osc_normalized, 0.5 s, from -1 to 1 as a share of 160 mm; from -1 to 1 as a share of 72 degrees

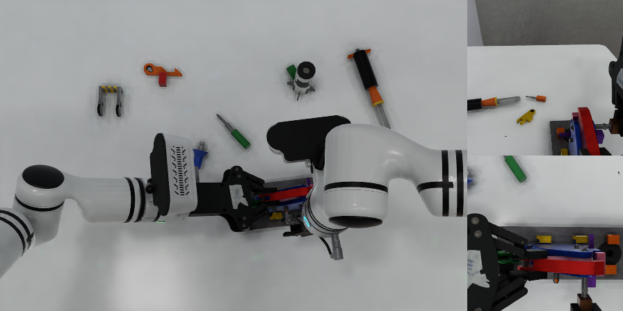R 262 -56 81, -1 0 -100, 8 -100 0, 12. L 310 0 80, 5 -87 -49, -100 -7 0, 12. Camera 168 60 929, 24 -1 -97, -6 -100 0

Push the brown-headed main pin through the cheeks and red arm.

[0.003, 0.000, 0.000, 0.000, 0.000, 0.000, 1.00, 0.000, 0.000, 0.000, 0.000, 0.000, 0.000, 0.13]
